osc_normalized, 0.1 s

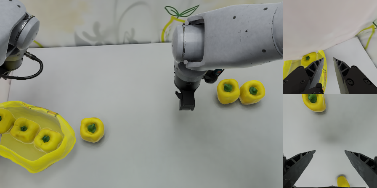R 414 -83 125, -1 0 -100, -100 7 1, 81. L 487 402 162, 5 43 -90, 92 -37 -13, 25. Camera 86 51 833, 43 -2 -90, -5 -100 0

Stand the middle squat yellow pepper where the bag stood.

[0.035, -0.166, 0.016, 0.000, 0.004, 0.027, -0.97, 0.000, 0.000, 0.000, 0.000, 0.000, 0.000, 0.38]
